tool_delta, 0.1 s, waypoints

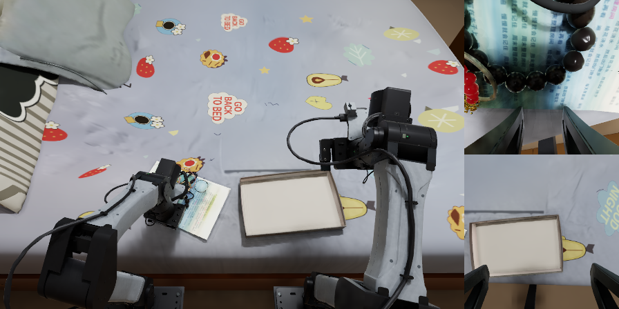R 260 555 359, -1 88 47, 100 -1 3, 98. L -189 827 299, 0 100 0, 96 0 -28, 39. Camera 869, 0 84 55, 100 0 0

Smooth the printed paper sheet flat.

R500500500500500500501 L506499503503499499501
